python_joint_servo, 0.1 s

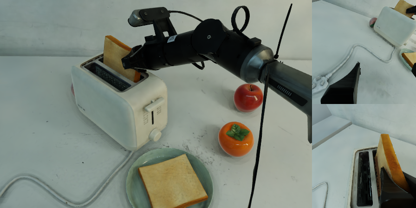R joints 29 134 -126 37 34 -33, 531 91 187, 52 68 -51, 70 -68 -20, 13. L joints -4 0 1 0 26 -20, 168 279 116, 91 -10 -41, 3 -96 29, 100. Camera 30 53 512, 74 -4 -67, -2 -100 3
right.servo_j([0.505, 2.344, -2.202, 0.651, 0.600, -0.574])
right.gripper.move(0.013)
left.servo_j([-0.072, 0.000, 0.013, 0.006, 0.460, -0.348])
left.gripper.move(0.100)

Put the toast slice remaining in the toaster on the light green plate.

right.servo_j([0.505, 2.342, -2.227, 0.631, 0.617, -0.550])
right.gripper.move(0.000)
